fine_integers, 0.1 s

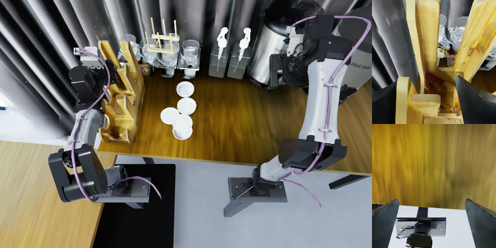R 274 -321 311, 50 -2 -87, 0 -100 2, 87. L 406 328 272, 100 -3 -5, -3 -100 0, 63. Camera -198 7 861, 50 1 -86, 0 -100 -1
27403,-32099,31071,30151,120,8049,8700,40602,32820,27156,22629,-320,21563,6307

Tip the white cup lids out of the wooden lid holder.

27413,-32095,31083,30149,121,8062,8700,39703,30882,26236,21696,563,19958,6418
